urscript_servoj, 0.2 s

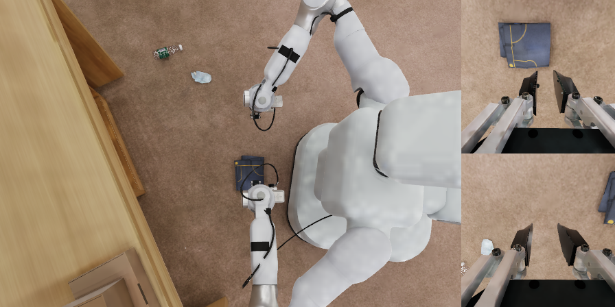R joints 35 35 -93 117 -34 32 -66, 337 -247 278, 3 -14 -99, -21 97 -14, 31. L joints -14 -37 72 -127 24 -2 68, 270 96 277, 3 -13 -99, -17 98 -13, 21. Camera 363 163 1441, 3 -17 -98, -98 -19 0
servoj([0.6071, 0.6184, -1.6181, 2.0472, -0.5934, 0.5575, -1.1458]) # right
rq_move(173) # right
servoj([-0.2363, -0.6518, 1.2488, -2.2158, 0.4113, -0.0293, 1.1854]) # left
rq_move(200) # left

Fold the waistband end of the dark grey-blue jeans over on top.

rq_move(171) # right
servoj([-0.2538, -0.5905, 1.2442, -2.2407, 0.3989, -0.0730, 1.1800]) # left
rq_move(198) # left
